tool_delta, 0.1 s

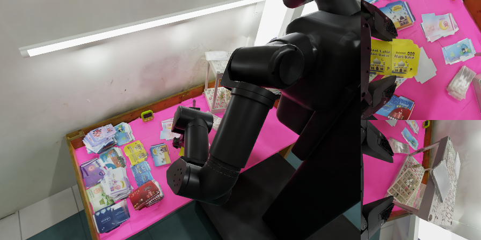R 431 713 858, -53 58 62, 77 2 64, 82. L 48 858 609, 7 95 31, 98 -1 -19, 80. Camera 919, 0 73 68, 100 0 0

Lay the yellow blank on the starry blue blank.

L498529501496499508489
